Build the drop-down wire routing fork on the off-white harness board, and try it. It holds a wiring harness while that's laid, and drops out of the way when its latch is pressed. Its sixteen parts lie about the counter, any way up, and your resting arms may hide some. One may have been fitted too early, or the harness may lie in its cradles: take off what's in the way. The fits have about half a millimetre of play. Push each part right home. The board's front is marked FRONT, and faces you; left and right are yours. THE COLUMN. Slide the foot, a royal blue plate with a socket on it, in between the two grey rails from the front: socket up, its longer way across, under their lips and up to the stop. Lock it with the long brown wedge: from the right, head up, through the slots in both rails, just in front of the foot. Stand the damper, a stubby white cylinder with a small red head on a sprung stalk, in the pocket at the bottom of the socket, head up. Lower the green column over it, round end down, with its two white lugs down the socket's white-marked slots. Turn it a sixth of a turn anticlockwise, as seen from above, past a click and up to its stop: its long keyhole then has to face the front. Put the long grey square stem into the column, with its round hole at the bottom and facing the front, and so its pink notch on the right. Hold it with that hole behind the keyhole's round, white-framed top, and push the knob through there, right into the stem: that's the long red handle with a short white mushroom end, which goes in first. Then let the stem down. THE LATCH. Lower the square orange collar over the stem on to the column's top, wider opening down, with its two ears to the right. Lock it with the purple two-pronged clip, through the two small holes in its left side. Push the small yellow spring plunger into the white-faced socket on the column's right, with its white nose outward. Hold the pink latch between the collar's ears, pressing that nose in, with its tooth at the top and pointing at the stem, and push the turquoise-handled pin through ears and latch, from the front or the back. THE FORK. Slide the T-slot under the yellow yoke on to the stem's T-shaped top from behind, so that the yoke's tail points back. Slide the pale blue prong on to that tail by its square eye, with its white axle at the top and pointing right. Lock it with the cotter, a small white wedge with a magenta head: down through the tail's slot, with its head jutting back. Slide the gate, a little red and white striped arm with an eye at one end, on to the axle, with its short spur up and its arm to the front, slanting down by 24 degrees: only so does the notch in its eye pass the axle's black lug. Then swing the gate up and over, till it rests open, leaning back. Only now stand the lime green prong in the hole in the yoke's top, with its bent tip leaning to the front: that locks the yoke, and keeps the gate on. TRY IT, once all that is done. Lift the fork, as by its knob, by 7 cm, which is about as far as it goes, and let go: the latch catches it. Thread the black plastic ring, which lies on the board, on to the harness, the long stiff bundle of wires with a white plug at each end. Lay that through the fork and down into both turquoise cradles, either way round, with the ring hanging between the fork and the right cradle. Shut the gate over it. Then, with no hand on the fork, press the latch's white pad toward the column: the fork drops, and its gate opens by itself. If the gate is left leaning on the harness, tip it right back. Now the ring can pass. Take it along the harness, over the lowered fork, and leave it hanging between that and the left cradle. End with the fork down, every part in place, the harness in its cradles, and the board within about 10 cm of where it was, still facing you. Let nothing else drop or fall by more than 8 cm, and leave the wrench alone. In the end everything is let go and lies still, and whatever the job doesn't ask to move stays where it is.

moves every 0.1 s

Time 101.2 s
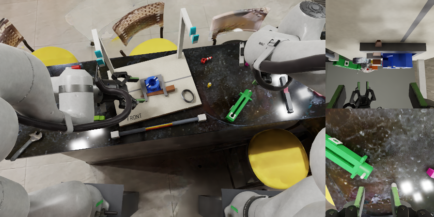C571 R590702350496600497509503600037e575570255 L480710342582553522472504596085e424573270

R534504522502494496500e491509522
R526511518501496496500
R521516516501497496500
R519517516501497496500
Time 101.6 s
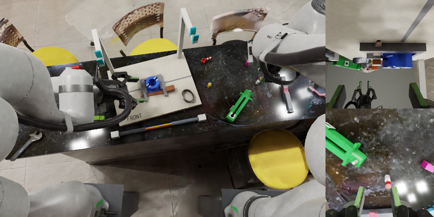C571 R596703353495600498504502600037e574571259 L480710342582553522472504596085e424573270

R518516517501498495500
R518515517501498495500
R517513516502499495500
R517512516502499495500
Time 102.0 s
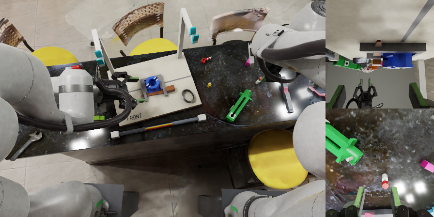C571 R598706354496600498501502600037e572573262 L480710342582553522472504596085e424573270

R516512515502499496500
R515511514502499496500
R514509513502500496500
R512507512501500495500
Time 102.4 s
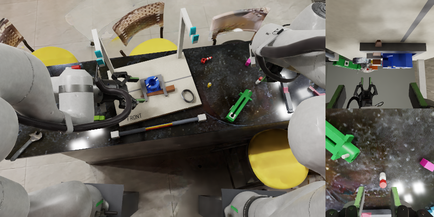C571 R599708355495600499500501600037e572574264 L480710342582553522472504596085e424573270

R511505511501500495500
R510505511501500496500
R510505510501500496500
R509505509501501496500
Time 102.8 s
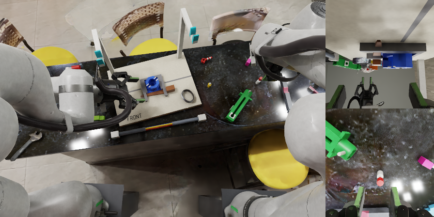C571 R601708357497600500500500600037e571574266 L480710342582553522472504596085e424573270

R506504506
R503502503
hold
hold
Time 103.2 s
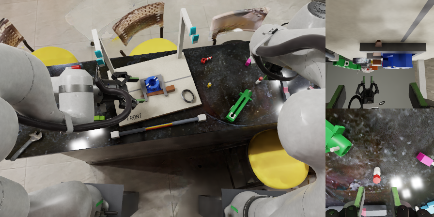C571 R602710358500600500500500600037e570575268 L480710342582553522472504596085e424573270

R498498500
R498498499
R498498499
R498499499
R498499499
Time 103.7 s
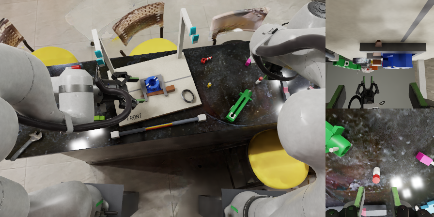C571 R602709359500600500501500600037e570575268 L480710342582553522472504596085e424573270

R498499499
R498499499
R498499499
R498508497500499501500
R498516496
R499519495501498500500
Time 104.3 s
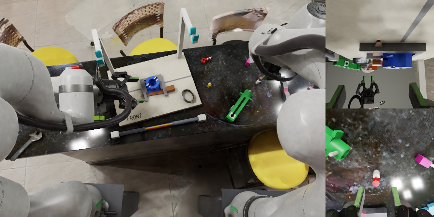C571 R601710359499600501502499600037e569576268 L480710342582553522472504596085e424573270

R502523495500497499500
R505523496500497499500
R506522497499497499500
R507520498499497499500
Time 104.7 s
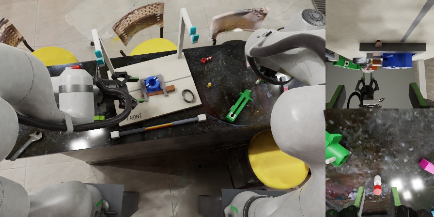C571 R600715358499600501502499600037e568577270 L480710342582553522472504596085e424573270

R507517498499497499500
R506516499
R506515500
R506515500
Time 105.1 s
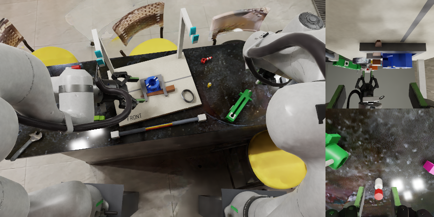C571 R600718357499600501502499600037e567578272 L480710342582553522472504596085e424573270

R506512500
R506510501
R506508501
R506506501
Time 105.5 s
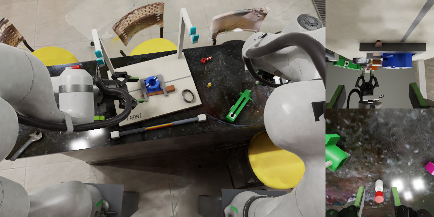C571 R600719357499600500502500600037e567579273 L480710342582553522472504596085e424573270

R506506501
R506506501
R506505501
R504504502
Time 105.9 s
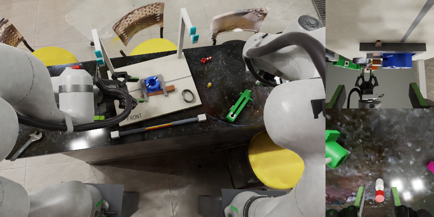C571 R601721357499600500500500600037e567580274 L480710342582553522472504596085e424573270

R502502502
hold
hold
hold
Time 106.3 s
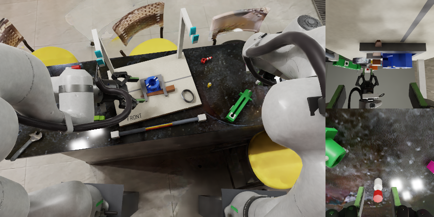C571 R602721358500600500499500600037e567580275 L480710342582553522472504596085e424573270

hold
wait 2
R499499499500500500463
R499499499500500500463
R499499499500500500466
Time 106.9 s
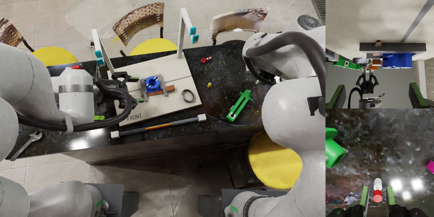C571 R602721358500600500499500600019e567580275 L480710342582553522472504596085e424573270

R499499499500500500476
R499499499500500500486
R499499499500500500487
R499499499500500500487
R499499499500500500487
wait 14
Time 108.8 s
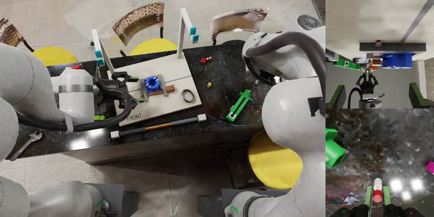C571 R601721358500600500499500600013e567580274 L480710342582553522472504596085e424573270

hold
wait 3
R499485499 L495496497503507503500
R497471498 L489492495506514506500
R495471498 L489491495506514505500
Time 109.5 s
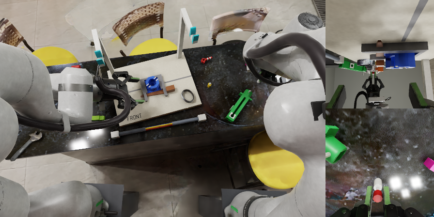C571 R602717358502600501498499600013e567578272 L480710341582555517479501598085e424573270

R483468491500499503490 L481485494506513505500
R474469485499497504490 L476481490506513505500
R467468481499496504490 L472477486506514505500
R472475484499497504490 L479478487504510502500
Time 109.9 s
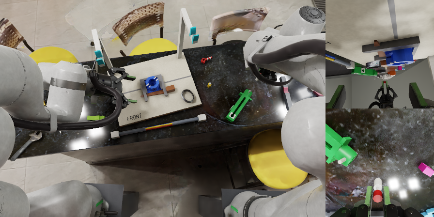C571 R596709356500600502495498600013e570573264 L474707340579560509493493600085e424571266

R469479482499496504490 L476474483504511502500
R467482480499495504490 L473472478505513503500
R464483479499495504490 L469469475505515504500
R460483478500495504490 L466465473506515504500
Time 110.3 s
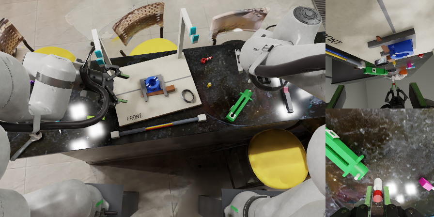C571 R586704351498600501490498599013e575570255 L467701338577564503507487599085e425569259

R458483478500494504490 L465463470506515505500
R457484479500494504490 L465462469506515505500
R455484480500494504490 L465462468506515505500
R454485482500495504490 L466462468506514505500
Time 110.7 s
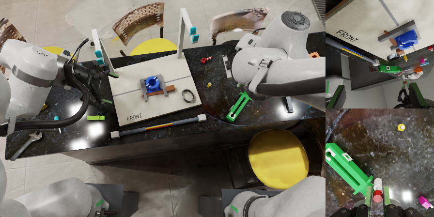C571 R573701345494600502483497599013e580567248 L457691333572569496523482596085e427566248

R454485483500495504490 L467463467506514505500
R468488488499496502490 L476473472504510503500
R470489489499497502490 L477473472504511503500
R468490490499497501490 L475471471505513503500
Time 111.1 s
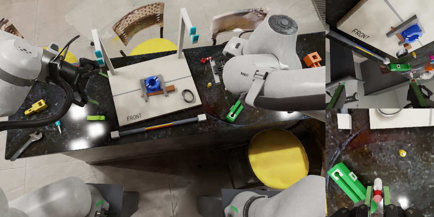C571 R561699341491600502479496598013e583567243 L449683328566574492534479592085e431565238

R468491491499497501490 L475472472505513503500
R465491492499497500490 L472466474506513504500
R465492492499497500490 L471463474506514504500
R463492493499497500490 L469460474506515505500
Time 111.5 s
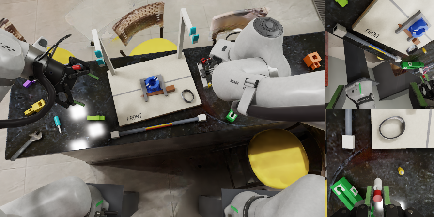C571 R550697338490599502475496597013e583566242 L442674324560579489546477586085e434566230

R475494495 L478470478505512503500
R473494496 L478469479505512504500
R469494497499499499490 L478467479505514505500
R464494498 L475464479505515505500
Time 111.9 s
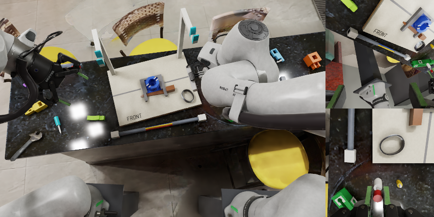C571 R541696335490599502472496596013e582566241 L435665321552584487558476578085e437567222

R457493501499499499490 L475463480506516506500
R454493505499499499490 L476464480506517507500
R457494508 L479469481505516507500
R457497513499500497490 L486480483503512504500
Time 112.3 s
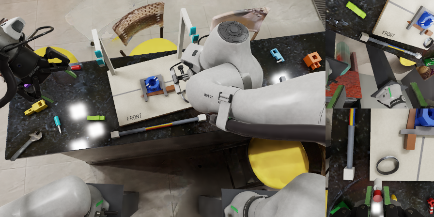C571 R528694334489599503470494595013e579566242 L429655318542590487570477568085e439568217

R456500517498501496490 L492489485501508500500
R453501519498501496490 L495496486499505498500
R463503518497501496490 L496500486498504498500
R463504521497502496490 L496500486497503498500
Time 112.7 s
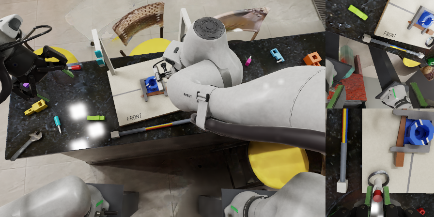C571 R516693336491600503469494595013e572567245 L428653318540591488572477565085e440569215

R461505525497502495490 L497500487497503498500
R456504528497502495490 L497500490498502498500
R463505523497502496490 L498500493
R461508525497502496490 L499500496
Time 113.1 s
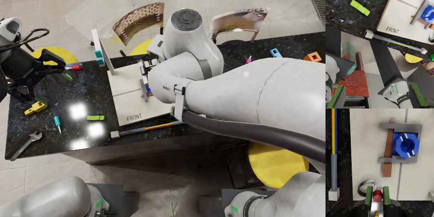C571 R506692341493600503470495595013e563569249 L427653315542590485573477564085e440569215

R460510527497502495490 L499501498
R465509524497502496490e464518526
R464512524497502496490e464521528
R466515523497503496490
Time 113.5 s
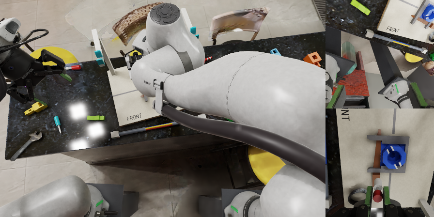C571 R497693346496600504471495596013e555572253 L427653315542590485573476564085e440569215

R474515520497503496490
R478519518497502497490
R481522516496502497490
R483523514496502498490
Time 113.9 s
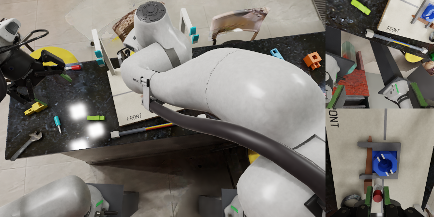C571 R492695349498600504472496596013e550576257 L427653315542590485573477564085e440569215

R483522512496502498490
R486519509496501499490
R489518506496501499490
R491517505496501500490
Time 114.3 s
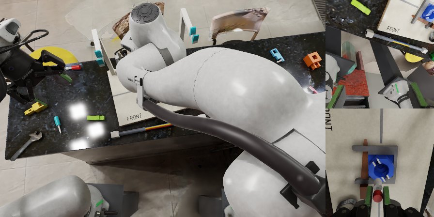C571 R490699351500600504472496596013e546578259 L427653315542590485573477564085e440569215

R492518504496501500490
R493519504497501500490
R492520504497501500490
R492518505
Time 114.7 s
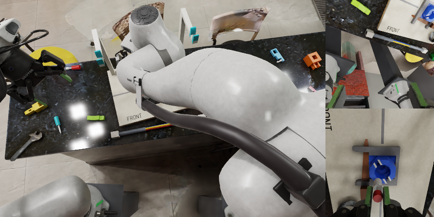C571 R490701351500600503472498596013e545579260 L427653315542590485573477564085e440569215

R492516506
R491513506
R491512506
R491511506
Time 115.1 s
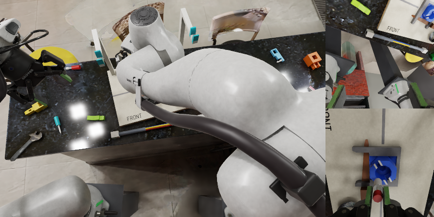C571 R490702351501600502473498596013e545579260 L427653315542590485573477564085e440569215

R491511506
R493510506
R496508505
R498504503
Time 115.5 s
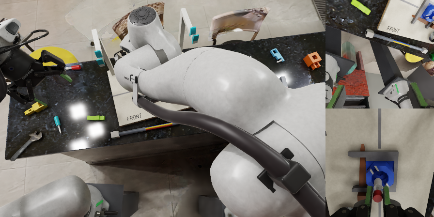C571 R488705352500600501474499597013e543581262 L427653315542590485573477564085e440569215

hold
R500498499
R501497498
R501497497
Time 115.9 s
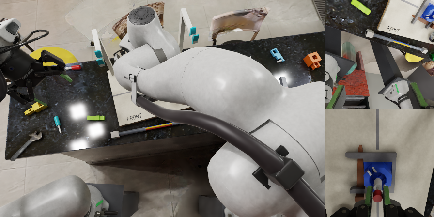C571 R487705353500600501473499596013e542582263 L427653315542590485573477564085e440569215

R502498497
R502498497
R502498497
R502498497
R502498497
R502498497
R503498498
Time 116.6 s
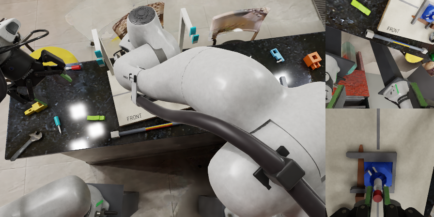C571 R487705353500600501473499596013e542582263 L427653315542590485573477564085e440569215

R504499498
R503507499
R503514499
R502514499
